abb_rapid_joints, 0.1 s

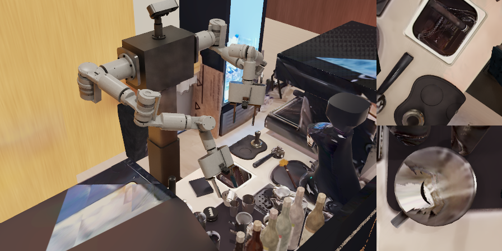R joints -13 100 -8 -51 50 64 74, 592 -108 80, 57 -1 -82, -1 -100 0, 92. L joints 4 98 -34 -72 -69 107 -17, 474 107 287, 14 -20 -97, -82 -58 0, 78. Torso joints 340. Base. Camera 1412 -1075 1282, -61 55 -56, 67 75 0
T_ROB_R: MoveAbsJ [-12.7,99.6,-8.3,-50.9,49.9,64.4,74.0], vmax, fine, tool0;
T_ROB_R: g_MoveTo 91.9;
T_ROB_L: MoveAbsJ [4.0,97.9,-33.7,-71.6,-68.7,107.2,-16.8], vmax, fine, tool0;
T_ROB_L: g_MoveTo 78.0;
Set_torso [340.1];
Set_base [0.0,0.0,0.0];

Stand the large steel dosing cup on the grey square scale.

T_ROB_R: MoveAbsJ [-13.9,100.3,-8.3,-48.7,49.4,63.1,73.3], vmax, fine, tool0;
T_ROB_R: g_MoveTo 91.8;
T_ROB_L: g_MoveTo 77.6;
